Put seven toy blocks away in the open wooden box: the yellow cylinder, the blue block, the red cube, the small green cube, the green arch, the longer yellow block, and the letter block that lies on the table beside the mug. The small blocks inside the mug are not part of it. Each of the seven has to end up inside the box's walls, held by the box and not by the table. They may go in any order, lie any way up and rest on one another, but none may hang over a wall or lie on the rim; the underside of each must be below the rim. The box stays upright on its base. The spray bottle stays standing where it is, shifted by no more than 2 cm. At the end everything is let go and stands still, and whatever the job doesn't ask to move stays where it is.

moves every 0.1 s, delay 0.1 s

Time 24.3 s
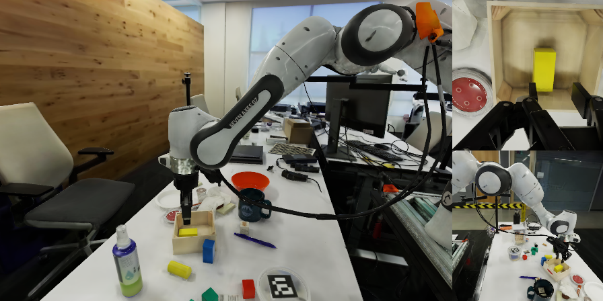C518 R472608394498600502517502402043e575482381

R540487423499474497508
R545494416500471498508
R549496415500470499506
R552494416500470499500
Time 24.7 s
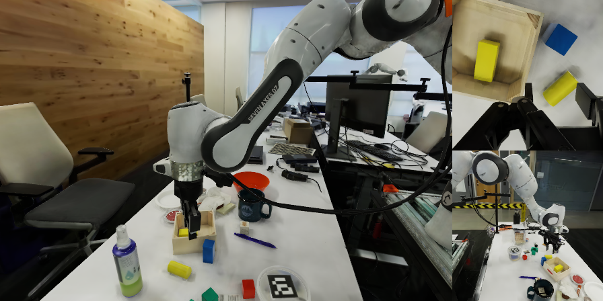C518 R478604374499600500537500407051e577474376

R549491427500472499500
R545489436500475500500
R535489458500481500500
R526490477501487500500
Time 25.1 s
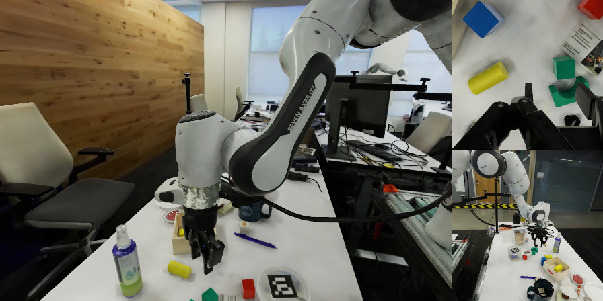C518 R490606346500600500563500422051e580467368

R516500493501492500500
R508509500500495500500
R505513502500497500500
R502515502
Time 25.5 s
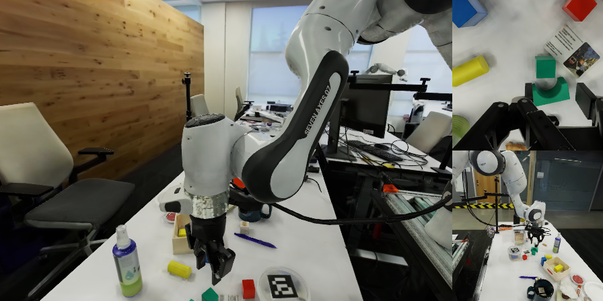C518 R493606342500600500568500427051e580466367

R501511500
R500506499
R499502499
hold
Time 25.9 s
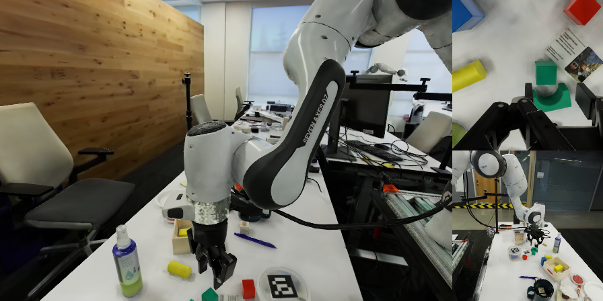C518 R494610342501600500568500427051e579468367

hold
hold
hold
hold
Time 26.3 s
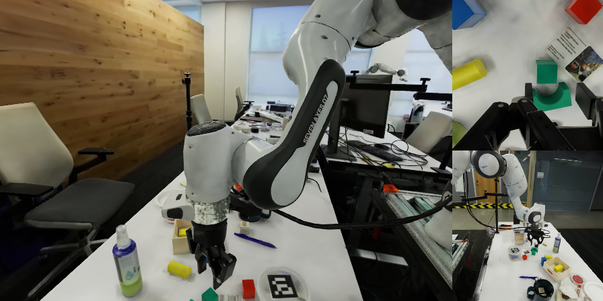C518 R493610342500600500569500428051e579468367

hold
hold
R498507500
R496514501500499500500
R494524501
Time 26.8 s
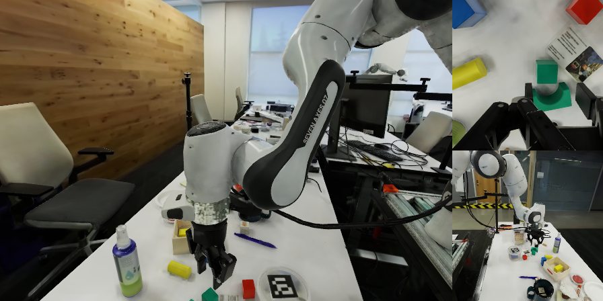C518 R493610342500600500570500428051e579468367

R493532501500498500500
R494536500
R495537499
R497530499
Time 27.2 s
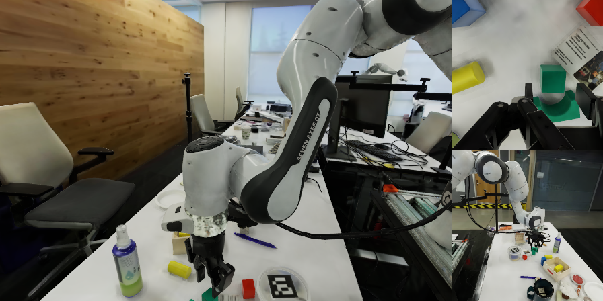C518 R493618342500600500571500429051e576474366

R499523499
R499512500
R500505500
R499500500500501500460
